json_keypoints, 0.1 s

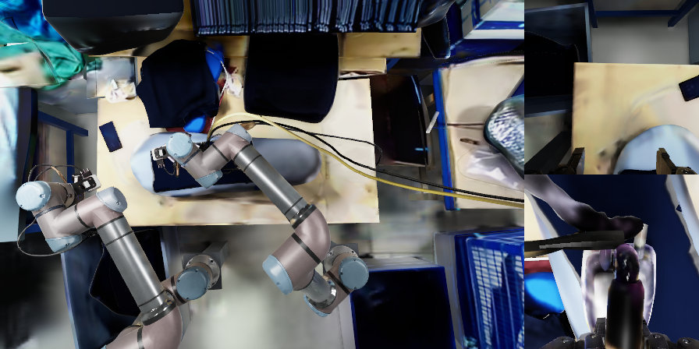R 500 318 225, 8 19 -98, -93 38 0, 31. L 347 611 353, 1 0 -100, 100 -4 1, 70. Camera 297 28 1543, 7 -1 -100, -6 -100 0
{"right": {"points": [490.1, 295.0, 342.1, 523.2, 308.3, 224.7, 475.9, 327.7, 224.7]}, "left": {"points": [346.6, 610.8, 472.6, 392.2, 609.2, 352.9, 302.3, 613.0, 352.4]}}

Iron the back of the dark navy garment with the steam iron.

{"right": {"points": [490.9, 319.1, 340.3, 509.4, 338.3, 222.9, 490.9, 345.9, 222.9]}, "left": {"points": [346.7, 610.7, 472.9, 392.3, 609.1, 353.1, 302.1, 612.9, 352.7]}}
